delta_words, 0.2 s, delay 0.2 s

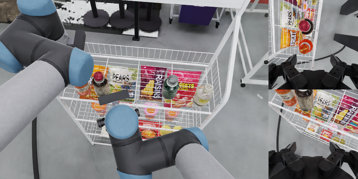R -63 691 256, -12 92 37, 96 0 29, 85. L -230 597 395, 0 100 0, 1 0 -100, 85. Camera 1071, -1 88 47, 100 1 0

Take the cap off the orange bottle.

R right 0 tipaway 0 L left 4 down 33 away 35 cw 9
